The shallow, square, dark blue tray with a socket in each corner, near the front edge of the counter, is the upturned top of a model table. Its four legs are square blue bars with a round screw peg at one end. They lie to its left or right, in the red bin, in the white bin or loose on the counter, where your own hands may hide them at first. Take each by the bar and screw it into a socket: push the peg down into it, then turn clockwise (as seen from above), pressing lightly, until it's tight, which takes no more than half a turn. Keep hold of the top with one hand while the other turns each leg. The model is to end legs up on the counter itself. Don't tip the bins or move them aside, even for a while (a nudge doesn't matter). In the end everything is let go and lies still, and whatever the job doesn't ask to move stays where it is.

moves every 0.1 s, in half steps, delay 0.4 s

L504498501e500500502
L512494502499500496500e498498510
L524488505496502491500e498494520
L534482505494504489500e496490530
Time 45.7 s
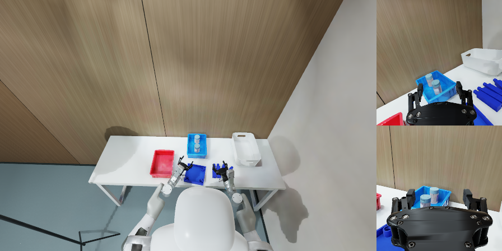C547 R550759398472497596404507472071e586765256 L496759407552497585584520450071e422762281

L544480507493504486500e494486540
L549484508489504485500e492482547
L554490507484506489500e491476553
L556498505482506490500e490472557
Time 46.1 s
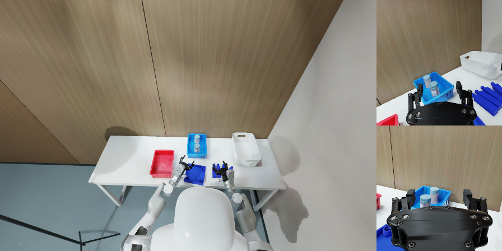C547 R550759398472497596404507472071e586765256 L499757408552496585585515449071e422762284

L552510505479504492500e489466561
L547526501474502497500e489462561
L538538502473500503500e489458561
L529548500472498507500e489452561
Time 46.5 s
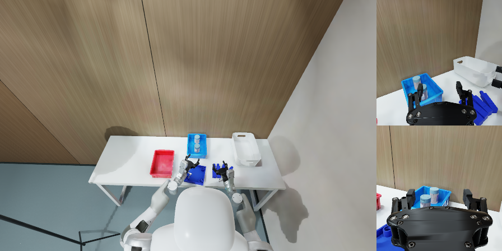C547 R550759398472497596404507472071e586765256 L509755409554499584584500446071e421758293

L511562498469496510500e488448559
L494570499468494516500e487446554
L476576499469492520500e488444549
L460576498471488523500e487444544
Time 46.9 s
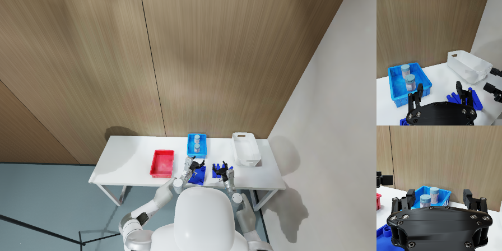C547 R550759398472497596404507472071e586765256 L518762409554515583584486447071e419750305

L441576498472486525500e488444538
L431568496474486525500e487446534
L423560498478484526500e488450528
L423550498481486525500e491454523
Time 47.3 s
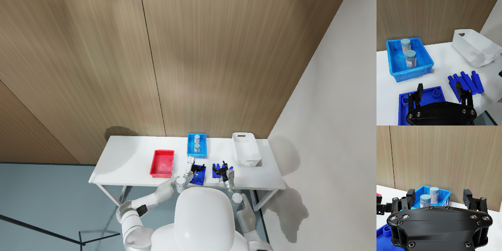C547 R550759398472497596404507472071e586765256 L516778408547540579588483456071e416740315

L429542498483486521500e492460519
L435530499488488518500e493468513
L451520498491492513500e494476509
L467510499494494507500e495484505
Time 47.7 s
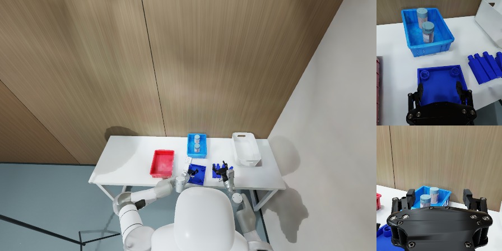C547 R550759398472497596404507472071e586765256 L502792406530561573595491469071e414730321

L485504501e500494502
L496500501
hold
hold
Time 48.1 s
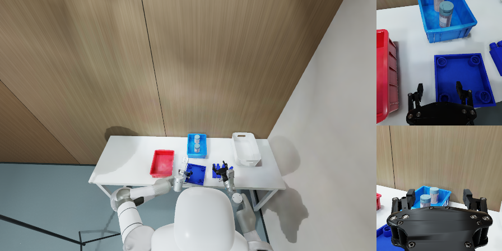C547 R550759398472497596404507472071e586765256 L491798405517570569597499476071e413725324

hold
R505526495484500507500
R510552490471502514500
R516584481450510516494
R519608475434518513494
R519612475431528500486
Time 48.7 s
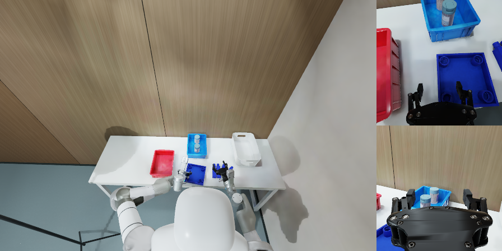C547 R550760398472499596404505472071e586765256 L490799405516571569597500477071e413724324

R521612480429534489490
R507594485444528484493
R502582490457522481500
R501568494474512487500
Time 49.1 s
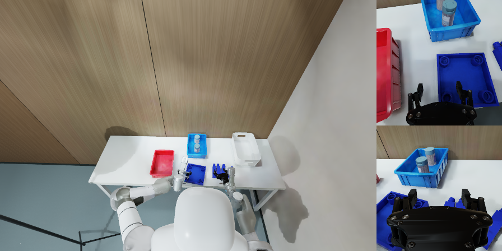C547 R554781394481536591402488484064e582766256 L490799405516571569597500477071e413724324

R496548501489506496500e501498516
R502526500e515498507
R502508500
hold
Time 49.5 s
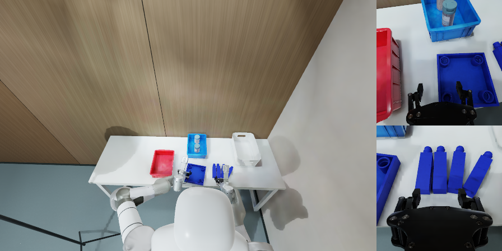C547 R557801390504569573400498507056e569769265 L490799405516571569597500477071e413724324

hold
hold
R500524502 L498514502500500502460
R502548502 L495528503500500502460
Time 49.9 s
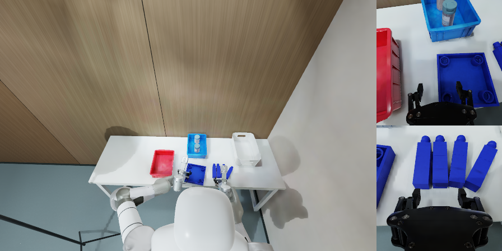C547 R557805390506571570400500509056e569769267 L490799405516571569597500477071e413724324

R502560509 L503544507500502500464
R503560517 L506552511500502500483
R503536523e515494526 L508548512500502500494
R503516525e517494528 L508540510
R505502527 L507528507
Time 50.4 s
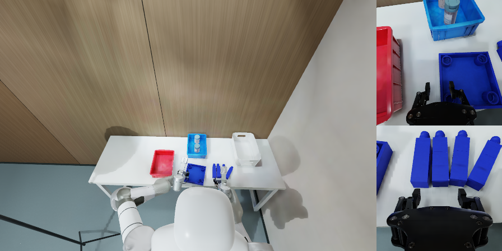C547 R557811391506571571400500509056e570769267 L489802406515571569597501478036e414725324

R503500523 L507522504
R501498523 L507518504
R499498522 L507518504
R497498524 L505516503
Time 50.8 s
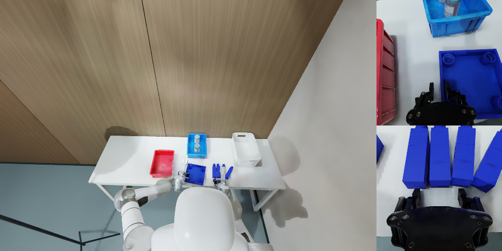C547 R557818395506571570400500509056e572768271 L489810409516571569597501477025e418728325

R498498522 L508516502
R498498522 L508516502
R499498522 L507516504
R497498516e509494514 L506510501500500500495
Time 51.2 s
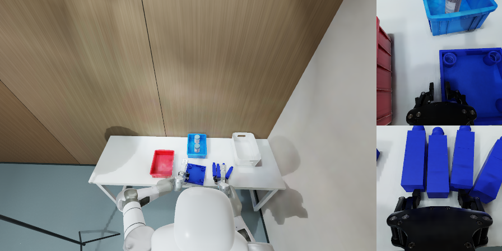C547 R559818399507571570400501509056e572767275 L490814410516571569597501477025e420730325

R496498507e509496506 L504504499500500500495
L505502497
L505502497
L505502497
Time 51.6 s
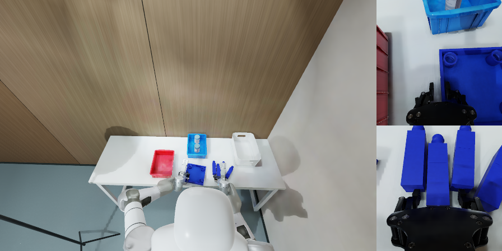C547 R558818403506571570400500509056e572766279 L490816411516571569597501477024e422731325

L505500497
R502500500500498500460 L504500499500500500480
R500500500500498500460 L504500499500500500480
R500500500500500500460 L502500500500500500489
R498500500500500500470 L500500500500500500495
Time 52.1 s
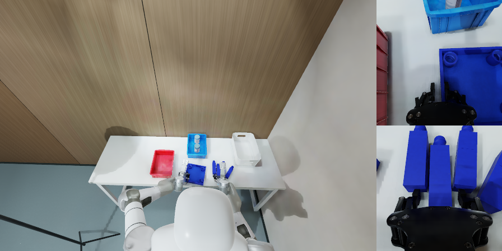C547 R558818404506571570400500509056e573765280 L490817411516571569597501477021e422731325

R498500500500500500470 L500500500500500500495
R498500500500500500470 L500500500500500500495
hold
hold
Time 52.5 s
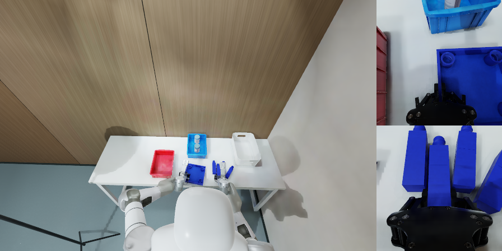C547 R559818404506571570400500508031e574765280 L491817411516571569597501477006e423731325

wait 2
R497476495503494496490
R496452491504488493490
R491440496508466479490
R483438503511448468490
R482446509516436454490
R476452516521428447490
R476464516522428443490
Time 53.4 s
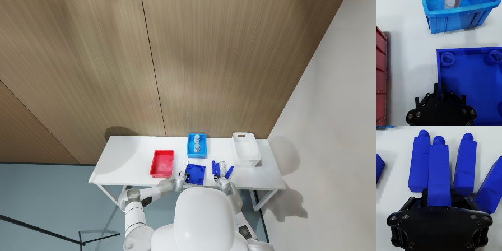C547 R557812403503569572400504500031e577764279 L491817411516571569597501477006e423731325

R476468518522430443490
R474470517524430444490
R478472518526432444490
R478476516526432444490
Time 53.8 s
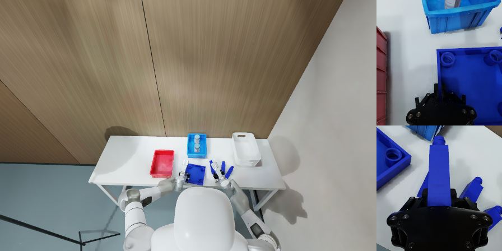C547 R552802405489561578417538459031e596756283 L491817411516571569597501477006e423731325

R476478516526432442490
R478478516528434442490
R478476516528436444490
R480478516530436445490
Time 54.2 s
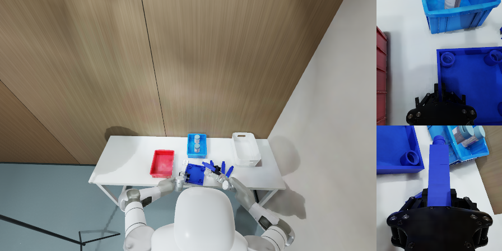C547 R545796408471554579468572439031e607742291 L491817411516571569597501477006e423731325

R482476517532434445490
R480478516533434448490
R478476518535434450490
R478478516534432452490
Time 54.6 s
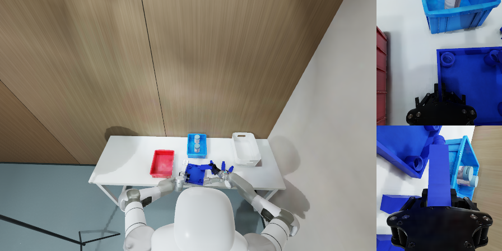C547 R538791410456553572529585455031e610732299 L491817411516571569597501477006e423731325

R478476516534432452490
R482476517536432454490
R480476516538432455490
R484480517538432457490
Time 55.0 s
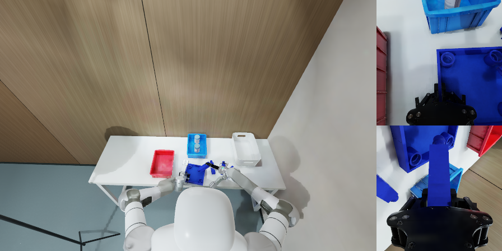C547 R533788412443556560571570502031e608724307 L491817411516571569597501477006e423731325

R480480516537430459490
R487488516534438466490
R487494514528444471490
R494512511521462480490
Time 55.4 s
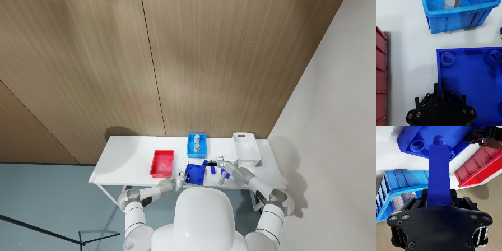C547 R528784414436563544574537556031e601715316 L491817411516571569597501477006e423731325

R494520511515474489490
R501518504505488495490
R502508502
hold
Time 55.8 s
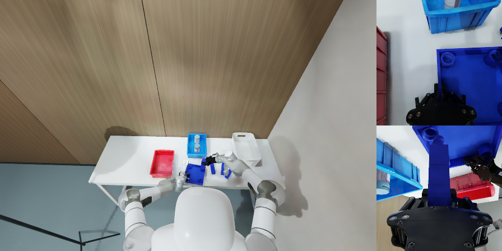C547 R525783416435569530547506588031e590709324 L491817411516571569597501477006e423731325

hold
hold
R504504503
R505508505
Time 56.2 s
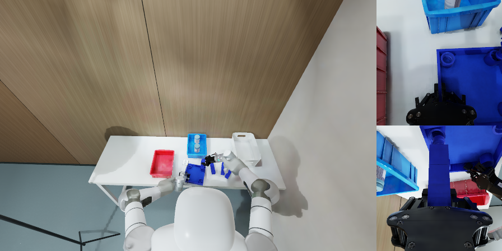C547 R524785417435571527539500592031e585710326 L491817411516571569597501477006e423731325

R502514502
R500518502
R498520500
R498520500
R500514498
R500516500
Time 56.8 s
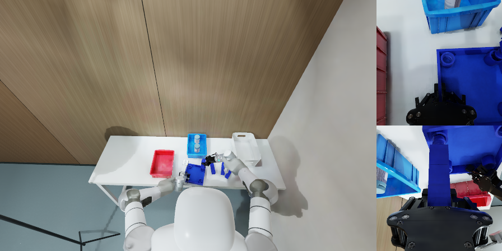C547 R525787417435571528539500592031e584711326 L491817411516571569597501477006e423731325

R500520500
R500516500
R498516500
R498520500
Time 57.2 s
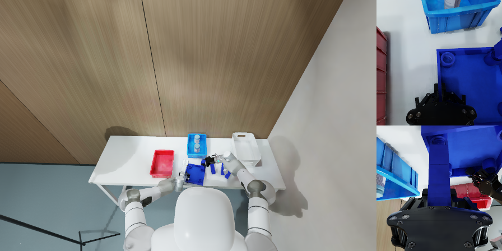C547 R524790417434570528539501592031e582713326 L491817411516571569597500477006e423731325

R498520500
R501524496
R500500500500500500490
R500500500
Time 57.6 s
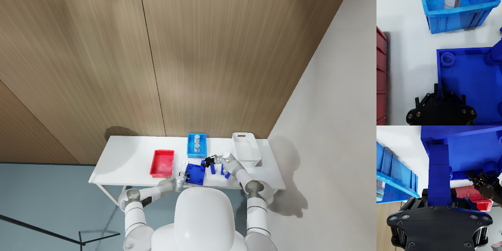C547 R524792418434570528539500592031e580715326 L491817411516571569597501477006e423731325

hold
hold
hold
hold
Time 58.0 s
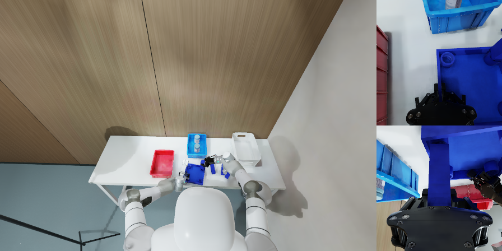C547 R524792418434569528539500592031e578716327 L490817411515571569597501478006e423731325

R500506498500510500490
R502508498500520500490
R506512493500534500490
R506518491500546500490
R507518487498548498490
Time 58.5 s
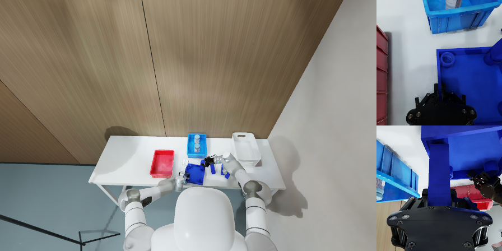C547 R524792419434569529540500591031e580716326 L490817411515571569597501478006e423731325

R507518487498548498490
R507518487496548499490
R507518487496548499490
R505518487496548499490
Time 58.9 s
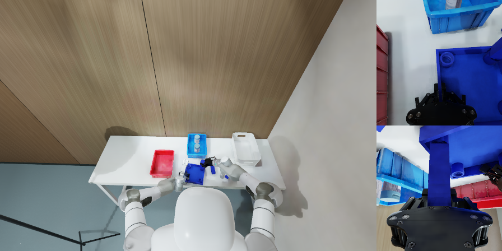C547 R524792419443568546563500577031e591714323 L490817411515571569597501478007e422731325

R505518487496548499490
R503518486496548499490
R500518488496548499490
R500516488496548499490
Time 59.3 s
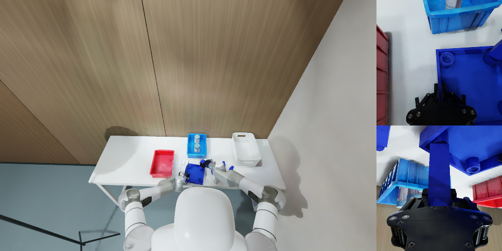C547 R524792419463568564587500550031e595718320 L490817411515571569597501477007e422731325

R500516490496548501490
R500514492496548501490
R500514492498548502490
R498512491498550502490
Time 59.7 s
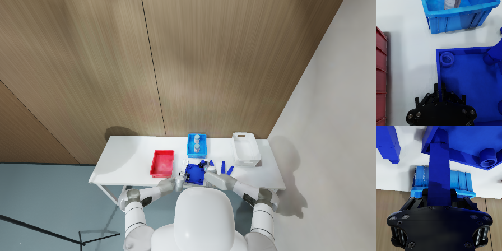C547 R525793419488568572599500516031e589724320 L491817411516571569597501477006e422731325

R498512491498550502490
R497512493498548502490
R497512493496548501490
R497512493495530503524
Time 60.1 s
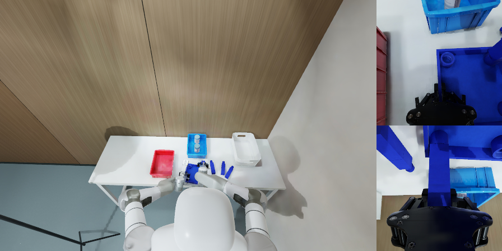C547 R526793418514568572598500481031e576729322 L491817411516571569597500477006e423731325

R497512493497510504524
R497510495500500502521
R498500500500500500505
hold
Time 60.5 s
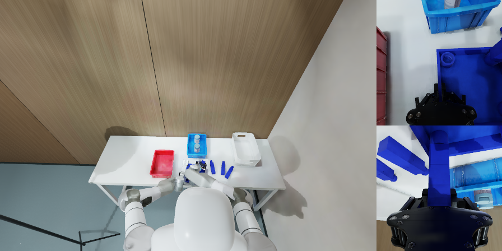C547 R526794418536568563587500450031e560730323 L491817411516571569597500477006e423731325

hold
hold
R499498504500476500511
R499498506500454500511
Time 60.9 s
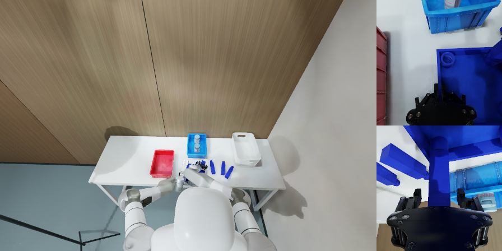C547 R525795417537569562586500449053e559730323 L491817411516571569597500477006e423731325

R509498506498434500509
R501496506498420500500
R509494506500418498500
R508496502500418498500
R510496502500418498500
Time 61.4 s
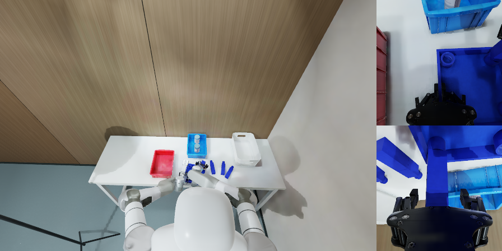C547 R524795418521570568595501470063e569730322 L491817411516571569597500477006e423731325

R514496503501420496500
R513498505501424496500
R515500505499428496500
R513500505500442498493
